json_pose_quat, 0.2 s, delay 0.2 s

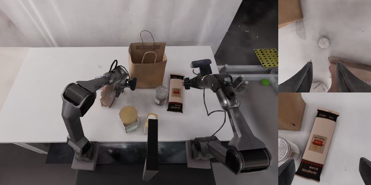R 267 -251 238, 55 8 -83, 14 -99 0, 86. L 340 130 72, 26 11 -96, -95 19 -23, 30. Camera -183 14 900, 51 0 -86, 0 -100 0
{"right": {"position": [0.267, -0.251, 0.238], "rotation": [0.022, -0.954, -0.067, -0.291], "gripper": 0.086}, "left": {"position": [0.340, 0.130, 0.072], "rotation": [0.134, -0.636, 0.759, -0.042], "gripper": 0.030}}

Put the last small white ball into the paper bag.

{"left": {"position": [0.341, 0.127, 0.062], "rotation": [0.126, -0.634, 0.762, -0.042]}}
